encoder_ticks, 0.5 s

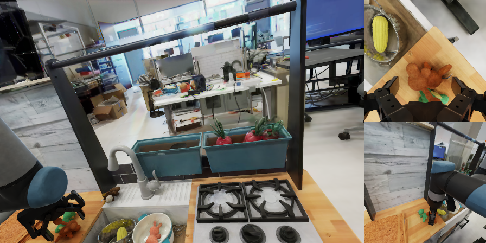R joints -171 16 65 -173 -94 141, 555 204 185, 4 -6 -100, -74 67 -7, 85. Camera 246 -323 625, 90 23 -38, 17 -96 -21
98,2226,2792,85,984,3648,85

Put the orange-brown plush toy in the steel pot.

97,2228,2788,89,985,3646,5
